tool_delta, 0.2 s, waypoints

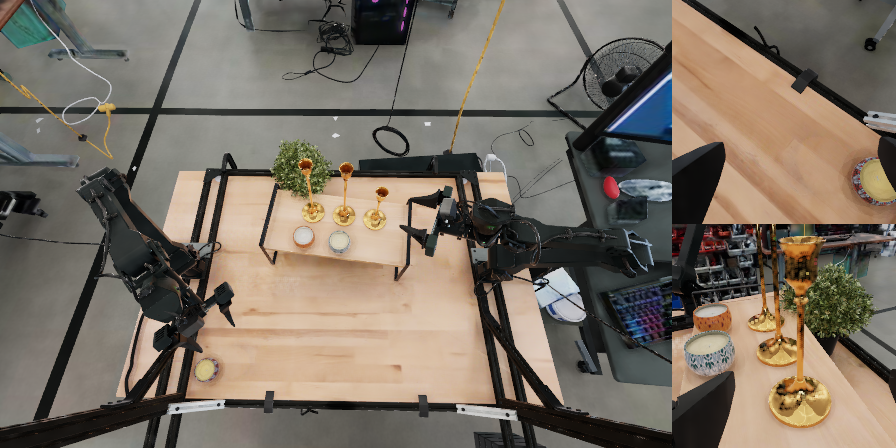R 185 676 338, -89 24 38, 40 1 92, 79. L -277 717 49, 44 72 -53, -77 0 -64, 79. Camera 928, 0 91 42, 100 0 0

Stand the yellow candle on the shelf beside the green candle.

R499501499499500500501 L495504509497494511501
